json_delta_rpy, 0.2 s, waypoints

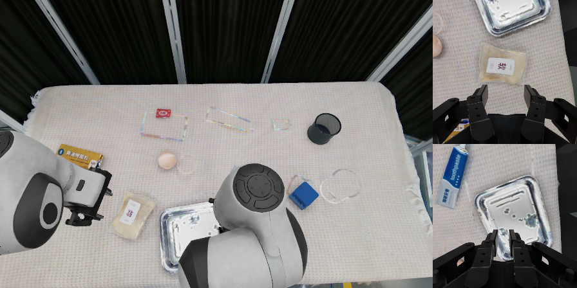R 323 -20 198, 2 10 -99, -99 14 -1, 17. L 343 294 190, -5 -11 -99, -99 16 3, 51. Camera 225 2 857, 41 1 -91, 4 -100 1

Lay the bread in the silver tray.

{"right": {"position": {"x": 0.8, "y": 30.2, "z": -17.0}, "rotation": {"roll": 0.9, "pitch": 0.2, "yaw": -1.0}}, "left": {"position": {"x": 3.8, "y": 5.5, "z": -15.7}, "rotation": {"roll": -1.1, "pitch": -0.1, "yaw": -1.0}}}
